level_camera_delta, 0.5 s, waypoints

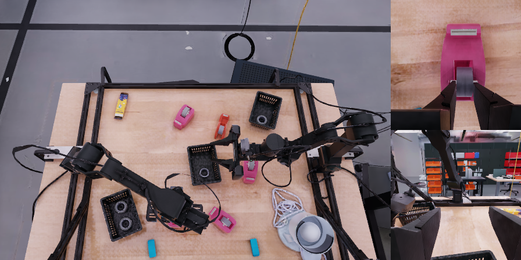R 84 870 300, -100 -4 -1, -1 0 100, 50. L -41 995 109, 0 100 0, 100 0 -5, 18. Camera 1060, 2 92 40, 100 -3 0

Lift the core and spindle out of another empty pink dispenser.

R500500500 L499446501500500501482
